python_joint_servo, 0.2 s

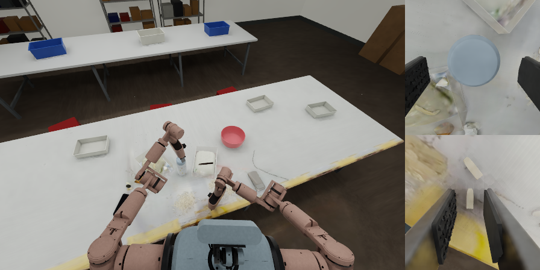R joints -39 103 29 -67 39 102 7, 352 -24 19, 0 1 -100, 83 -56 0, 23. L joints -155 -98 124 -58 -33 109 17, 596 224 222, 8 -11 -99, -82 -57 0, 82. Camera -49 70 1206, 65 1 -76, 3 -100 2
right.servo_j([-0.687, 1.793, 0.511, -1.172, 0.673, 1.788, 0.128])
right.gripper.move(0.023)
left.servo_j([-2.709, -1.718, 2.165, -1.016, -0.577, 1.908, 0.291])
left.gripper.move(0.082)

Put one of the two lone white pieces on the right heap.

right.servo_j([-0.691, 1.792, 0.507, -1.170, 0.670, 1.780, 0.128])
